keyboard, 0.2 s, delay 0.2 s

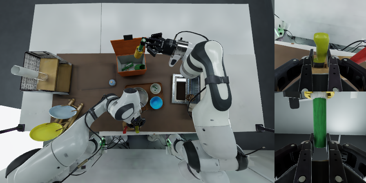R 33 439 314, -96 6 29, -29 -8 -95, 24. L -2 666 -213, 9 63 -77, -98 -7 -17, 30. Camera 874, 0 100 9, 100 0 0

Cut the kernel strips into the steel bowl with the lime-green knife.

R> x24 L> d2 r28 w2 x30
